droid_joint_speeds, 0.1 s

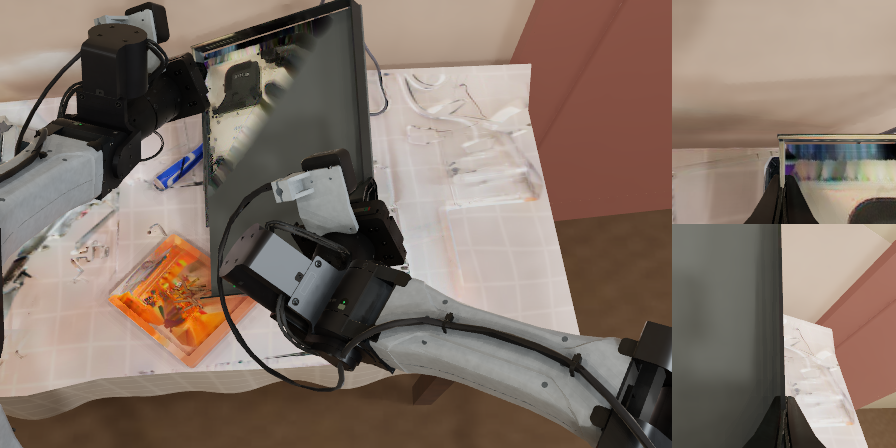R joints 60 102 70 -29 65 26, 323 -53 171, 89 -28 -36, -7 -86 50, 2. L joints -15 112 70 9 8 -30, 519 153 102, 76 -34 -55, -4 -87 49, 2. Camera 4 -4 859, 38 -2 -93, -1 -100 2

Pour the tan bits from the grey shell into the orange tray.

[-0.25, -0.47, -0.72, 0.74, -0.42, -0.14, 1.00, -0.31, 0.05, 0.34, -0.47, -0.57, 0.15, 1.00]
